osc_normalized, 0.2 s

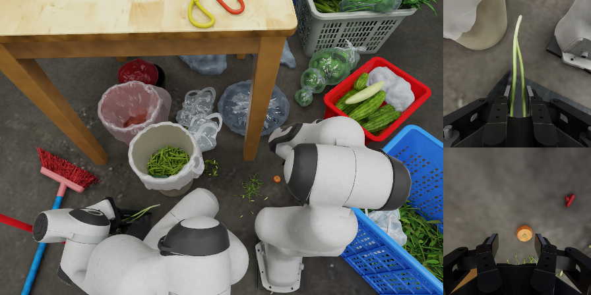R 316 -205 79, -3 19 -98, -100 -8 1, 49. L 49 401 160, 29 -32 -90, -85 -52 -8, 19. Camera -174 43 1146, 48 3 -88, 5 -100 0

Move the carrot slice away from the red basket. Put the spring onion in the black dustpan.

[0.036, -0.077, 0.093, -0.019, 0.010, -0.032, -0.16, -0.010, 0.009, -0.074, -0.017, 0.010, 0.047, 0.56]
